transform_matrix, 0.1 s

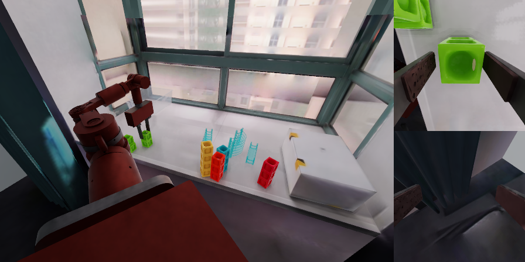R 613 -405 -99, 76 1 -65, 1 -100 0, 94. L 212 829 83, 1 0 -100, 79 61 0, 57. Base. Head 58 33. Camera 78 45 589, 43 71 -55, 86 -52 0
right matrix: 0.650 0.010 0.760 0.613 0.008 -1.000 0.006 -0.405 0.760 0.003 -0.650 -0.099; gripper: 0.094
left matrix: -0.611 0.791 0.006 0.212 0.791 0.611 -0.002 0.829 -0.005 0.003 -1.000 0.083; gripper: 0.057
base: 0.000 0.000 0.000
head: 1.018 0.573

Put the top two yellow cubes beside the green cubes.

right matrix: 0.650 0.010 0.760 0.613 0.009 -1.000 0.006 -0.405 0.760 0.003 -0.650 -0.099
left matrix: -0.610 0.792 0.006 0.213 0.792 0.610 -0.003 0.828 -0.006 0.003 -1.000 0.095; gripper: 0.056
head: 1.017 0.573
